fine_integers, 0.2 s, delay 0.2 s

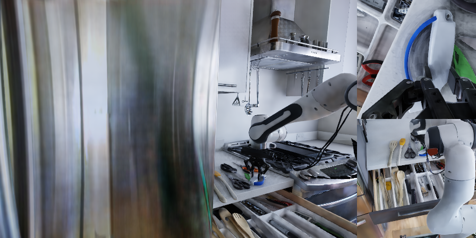R 676 7 19, 0 0 -100, 85 53 0, 27. Camera -43 724 427, 94 -33 -10, -33 -94 2
67639,691,1852,15264,27441,26,2736

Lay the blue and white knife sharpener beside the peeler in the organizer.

64497,66,6821,13123,28541,35,0
